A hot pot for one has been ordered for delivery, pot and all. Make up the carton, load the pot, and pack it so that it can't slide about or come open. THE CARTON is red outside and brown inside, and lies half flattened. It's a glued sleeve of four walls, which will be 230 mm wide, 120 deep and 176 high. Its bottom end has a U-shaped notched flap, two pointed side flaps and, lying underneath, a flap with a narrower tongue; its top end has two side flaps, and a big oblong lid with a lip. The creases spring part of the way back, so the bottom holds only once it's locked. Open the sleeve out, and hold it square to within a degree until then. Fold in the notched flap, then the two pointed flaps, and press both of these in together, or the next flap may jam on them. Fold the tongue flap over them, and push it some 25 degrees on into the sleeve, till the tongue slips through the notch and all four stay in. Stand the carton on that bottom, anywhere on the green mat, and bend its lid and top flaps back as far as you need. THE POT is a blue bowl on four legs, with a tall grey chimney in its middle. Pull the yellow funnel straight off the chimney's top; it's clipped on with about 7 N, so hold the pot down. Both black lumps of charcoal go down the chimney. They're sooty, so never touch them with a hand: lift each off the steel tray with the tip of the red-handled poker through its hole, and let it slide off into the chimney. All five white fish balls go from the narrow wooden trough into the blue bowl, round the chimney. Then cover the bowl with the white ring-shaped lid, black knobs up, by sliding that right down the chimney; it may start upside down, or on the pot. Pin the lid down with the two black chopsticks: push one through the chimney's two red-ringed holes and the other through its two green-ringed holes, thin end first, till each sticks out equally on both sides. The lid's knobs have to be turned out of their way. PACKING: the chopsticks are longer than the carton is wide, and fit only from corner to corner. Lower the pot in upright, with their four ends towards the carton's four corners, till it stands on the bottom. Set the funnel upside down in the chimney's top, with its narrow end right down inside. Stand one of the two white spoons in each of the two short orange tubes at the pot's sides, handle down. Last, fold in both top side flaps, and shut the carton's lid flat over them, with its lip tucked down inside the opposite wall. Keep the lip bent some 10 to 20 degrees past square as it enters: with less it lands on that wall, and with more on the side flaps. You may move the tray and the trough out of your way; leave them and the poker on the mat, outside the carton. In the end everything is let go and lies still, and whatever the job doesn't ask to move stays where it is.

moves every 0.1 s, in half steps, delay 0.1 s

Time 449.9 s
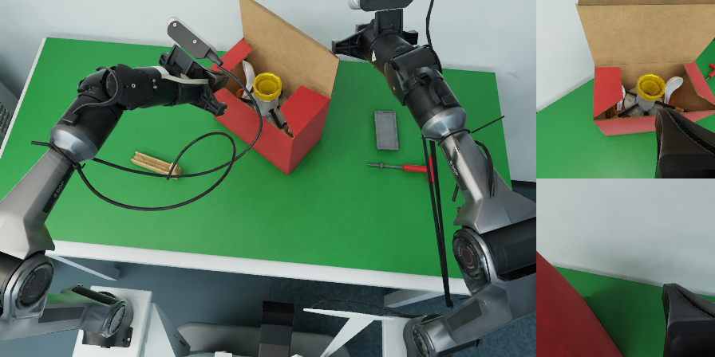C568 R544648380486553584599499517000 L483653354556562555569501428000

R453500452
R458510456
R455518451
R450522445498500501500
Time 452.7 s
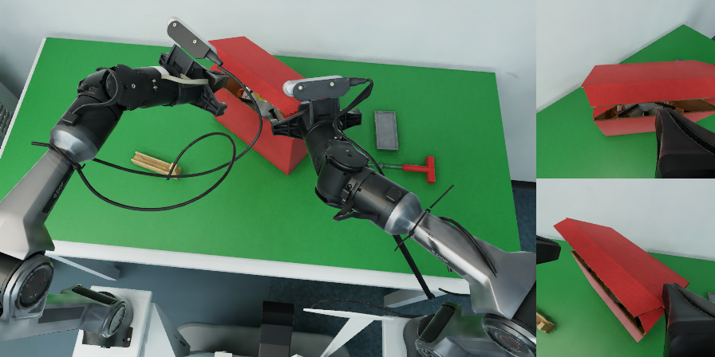C568 R519654345487552584599500516000 L483653354556562555569501428000

R502490492
R499496496
R497500497
R496502499
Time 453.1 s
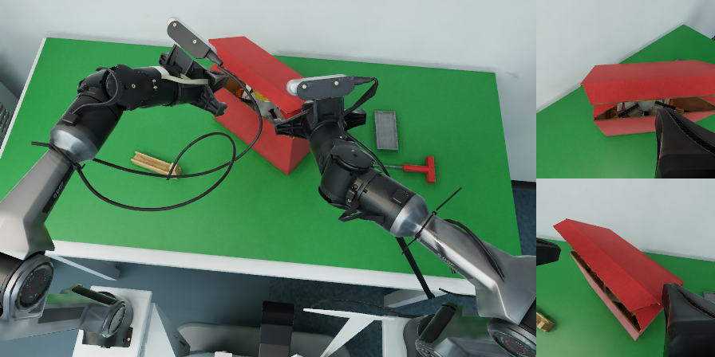C568 R520652345487552584599500515000 L483653354556562555569501428000

R496502499
R496502499
R494502498
R496502499
R496500499
R496500499
R496500499
R496500499
R496500499
R496502499
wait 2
R502496492496496514540 L518486519
R507490483495494528540 L535470540
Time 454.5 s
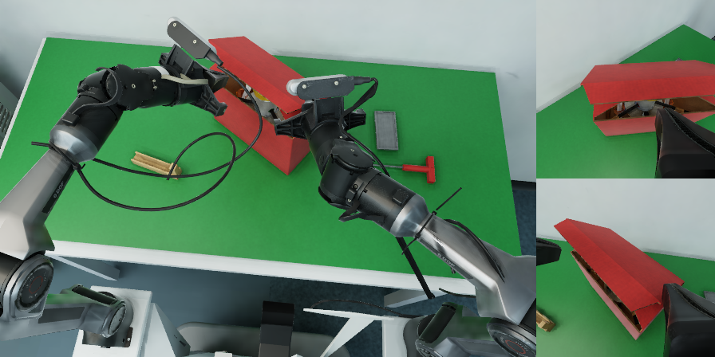C568 R520652344486553584599501515005 L484653355556562555569501428000

R505492483496494524528 L533474538
R508498484495494528509 L537476541
R508500484494492531500 L542476544
R507502487495494526500 L534482536
